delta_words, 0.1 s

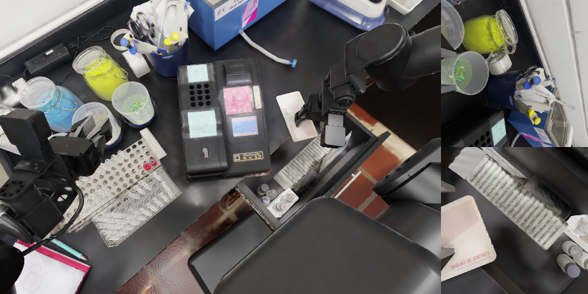R 271 659 295, 0 100 -1, -99 0 14, 62. L -264 470 208, 10 50 86, 99 0 -11, 31. Camera 674, 0 95 32, 100 0 0

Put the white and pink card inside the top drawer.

R left 2 up 1 away 2 ccw 1 open 30 L right 0 tipaway 0 open 1
